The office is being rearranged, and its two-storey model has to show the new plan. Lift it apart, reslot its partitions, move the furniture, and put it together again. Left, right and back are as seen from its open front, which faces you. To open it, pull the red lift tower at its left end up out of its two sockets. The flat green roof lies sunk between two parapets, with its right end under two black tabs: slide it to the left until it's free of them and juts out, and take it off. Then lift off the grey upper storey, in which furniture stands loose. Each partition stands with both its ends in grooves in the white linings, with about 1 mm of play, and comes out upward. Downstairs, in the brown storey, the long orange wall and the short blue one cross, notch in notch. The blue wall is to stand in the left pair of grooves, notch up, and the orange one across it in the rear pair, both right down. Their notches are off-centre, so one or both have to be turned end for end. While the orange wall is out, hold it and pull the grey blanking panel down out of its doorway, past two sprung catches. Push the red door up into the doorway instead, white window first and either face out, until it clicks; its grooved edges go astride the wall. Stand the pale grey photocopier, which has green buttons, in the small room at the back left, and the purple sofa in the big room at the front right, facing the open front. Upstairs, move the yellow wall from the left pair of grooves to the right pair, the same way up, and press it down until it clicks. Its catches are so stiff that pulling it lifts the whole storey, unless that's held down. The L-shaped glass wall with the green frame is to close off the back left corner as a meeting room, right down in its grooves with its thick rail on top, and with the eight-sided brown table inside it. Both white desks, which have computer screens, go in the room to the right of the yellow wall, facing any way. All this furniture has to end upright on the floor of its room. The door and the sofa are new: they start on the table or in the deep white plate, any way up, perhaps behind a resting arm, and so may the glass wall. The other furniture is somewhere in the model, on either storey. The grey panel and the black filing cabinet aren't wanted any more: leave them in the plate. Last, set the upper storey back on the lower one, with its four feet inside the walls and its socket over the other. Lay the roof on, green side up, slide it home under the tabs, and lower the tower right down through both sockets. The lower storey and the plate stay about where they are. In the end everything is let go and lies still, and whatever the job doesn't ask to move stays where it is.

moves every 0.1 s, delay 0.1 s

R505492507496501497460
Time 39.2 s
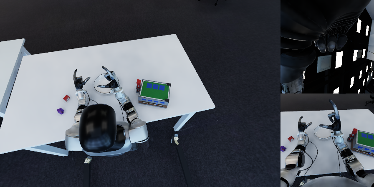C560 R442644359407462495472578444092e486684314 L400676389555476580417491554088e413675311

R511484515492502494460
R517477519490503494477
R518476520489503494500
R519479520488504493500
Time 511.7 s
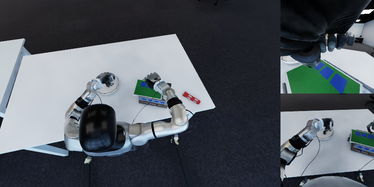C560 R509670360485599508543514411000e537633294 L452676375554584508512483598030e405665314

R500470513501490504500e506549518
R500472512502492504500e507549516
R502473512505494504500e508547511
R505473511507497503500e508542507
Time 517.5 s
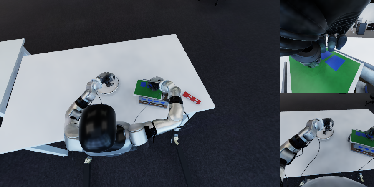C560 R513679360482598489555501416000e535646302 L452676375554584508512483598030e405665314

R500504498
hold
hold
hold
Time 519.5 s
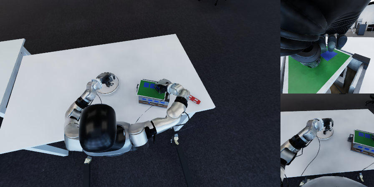C560 R524681358480598491556504417000e534645304 L452676375554584508512483598030e405665314

R512509494496501498500
R511509494496501499500
R510509494495500499500
R507509495495500499500
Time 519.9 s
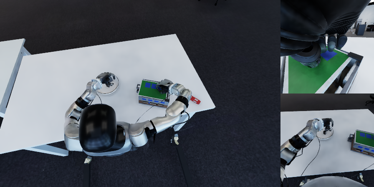C560 R526681357481598492555503417000e533644306 L452676375554584508512483598030e405665314

R505510495495500499500
R504509497495500499500
R504509497495500499500
R500500500500500500500
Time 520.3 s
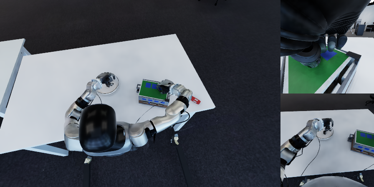C560 R527681357481598492555504416000e533644306 L452676375554584508512483598030e405665314

hold
hold
R501502499
R501502499
R501502499
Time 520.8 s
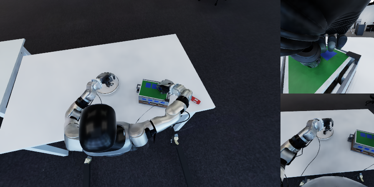C560 R527681357480598492555504416000e533644306 L452676375554584508512483598030e405665314

R501502499
R500502499
hold
R505501498
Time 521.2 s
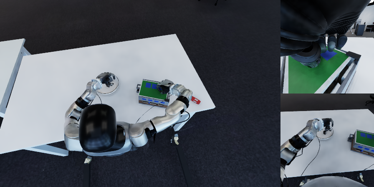C560 R527681357480598492554504416000e533644306 L452676375554584508512483598030e405665314

R509500496500501499500
R509500497
R505500498
hold
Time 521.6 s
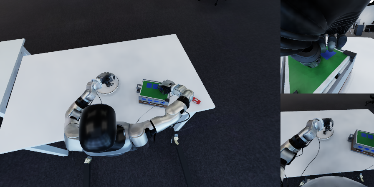C560 R529681356481598492553504416000e533644306 L452676375554584508512483598030e405665314

hold
hold
R500500500
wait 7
R501501501500501499500
R502501502500503497500
R505502500500502498500
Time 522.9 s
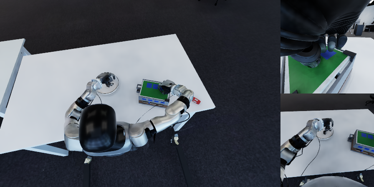C560 R529681356482598492553503415000e533644306 L452676375554584508512483598030e405665314

R508502500
R508501500
R510501499
R510501497500503498500
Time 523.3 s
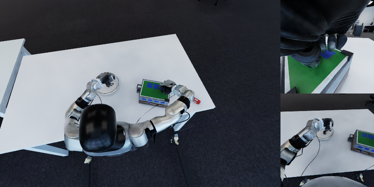C560 R531681356482598494552504415000e533644306 L452676375554584508512483598030e405665314

R508501497499502498500
R505501498
R502501500
R502502500
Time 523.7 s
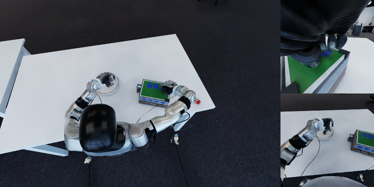C560 R532681355483598494552503414000e533643306 L452676375554584508512483598030e405665314

R500500500500500500500
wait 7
R499501501502501499500
R499502502504501498500
R500502502503500499500
R501501503
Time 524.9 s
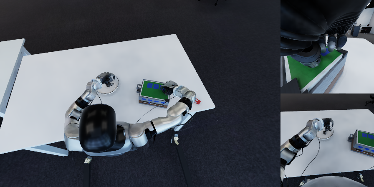C560 R533681355486599495550503414000e534642304 L452676375554584508512483598030e405665314

R505500501
R505499501
R504499501
R504499501
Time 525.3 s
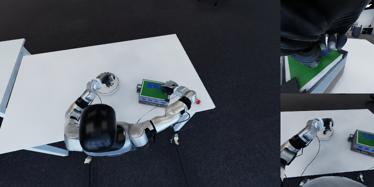C560 R534681355485599496552505415000e533643306 L452676375554584508512483598030e405665314

R502499501
R501500502
R500500500
hold
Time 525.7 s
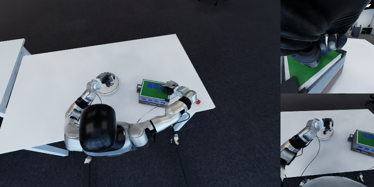C560 R534681355485599496551504414000e532643306 L452676375554584508512483598030e405665314

hold
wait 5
R500492500
R500485500
R499486501
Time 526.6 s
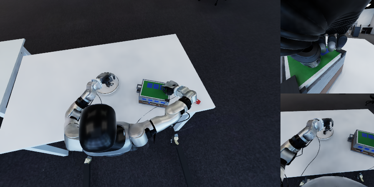C560 R535681354487599494551501414000e532643306 L452676375554584508512483598030e405665314

R496488504503499502500
R496492504503499502500
R495492504504499502500
R495493504504499503500
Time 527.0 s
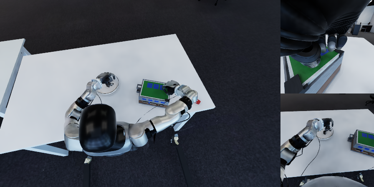C560 R536679354489599492550499414000e533643306 L452676375554584508512483598030e405665314

R494494505504499503500
R495495505503499502500
R499496502
R500498501
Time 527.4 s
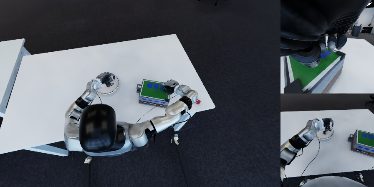C560 R535678355487599495551502414000e533642306 L452676375554584508512483598030e405665314

hold
hold
hold
hold
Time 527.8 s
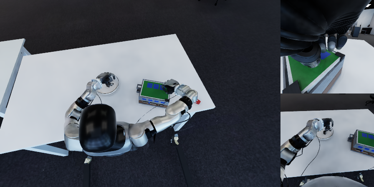C560 R535677355486599496551503414000e533642306 L452676375554584508512483598030e405665314

R500490500
R500480500
R499472501
R500471500
R500481500
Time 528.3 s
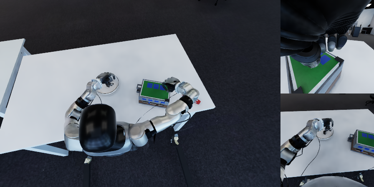C560 R534670355487599495551502414000e533641306 L452676375554584508512483598030e405665314

R501490500
R501498500
hold
hold
